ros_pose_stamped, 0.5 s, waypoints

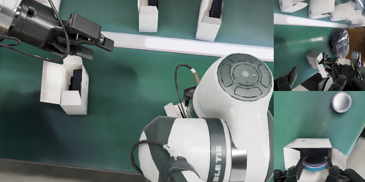R 271 -139 102, 0 0 -100, -90 -43 0, 52. L 377 76 236, -3 -79 -62, -3 -62 79, 73. Camera 122 -24 852, 28 3 -96, 11 -99 0
right_pose: {position: {x: 0.2712, y: -0.1392, z: 0.1019}, orientation: {x: -0.845, y: 0.535, z: 0.003, w: 0.000}}
right_gripper: {position: 0.0523}
left_pose: {position: {x: 0.3771, y: 0.0758, z: 0.2359}, orientation: {x: 0.899, y: -0.017, z: -0.006, w: 0.437}}
left_gripper: {position: 0.0727}

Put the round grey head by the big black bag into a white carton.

right_pose: {position: {x: 0.2717, y: -0.1390, z: 0.1044}, orientation: {x: -0.845, y: 0.534, z: -0.003, w: -0.001}}
right_gripper: {position: 0.0673}
left_pose: {position: {x: 0.3772, y: 0.0758, z: 0.2359}, orientation: {x: 0.899, y: -0.017, z: -0.006, w: 0.438}}
left_gripper: {position: 0.0724}
